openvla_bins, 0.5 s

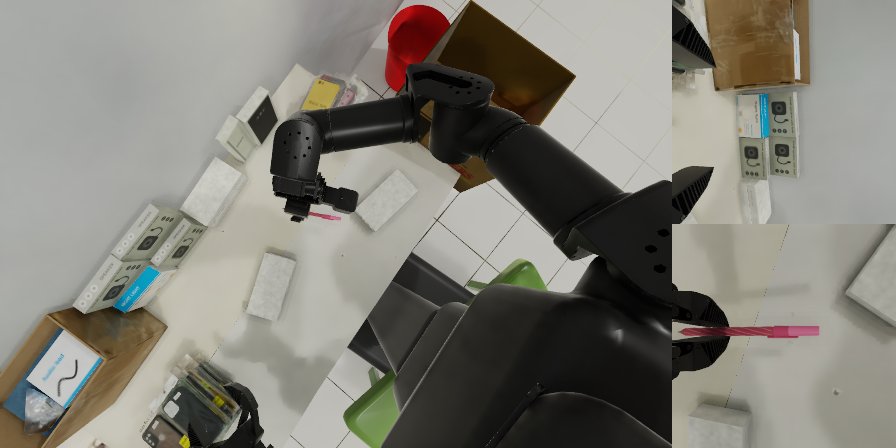R -94 -35 790, -10 19 98, -19 96 -21, 9. L -279 370 628, -71 -64 29, 69 -72 9, 94. Camera 857, 2 -8 -100

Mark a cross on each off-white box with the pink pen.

128 128 127 111 133 151 0 128 128 128 128 128 128 255
